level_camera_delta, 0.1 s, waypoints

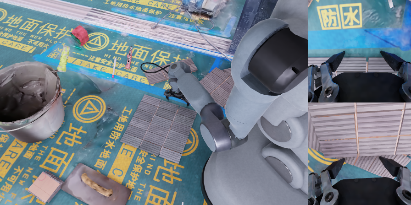R 489 1046 816, -2 100 -3, -70 0 72, 101. L 121 1052 703, 6 99 16, 93 1 -37, 101. Camera 1054, 0 83 56, 100 0 0

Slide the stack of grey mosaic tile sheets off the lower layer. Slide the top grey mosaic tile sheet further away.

R482499482500500501500 L498503488500498499500
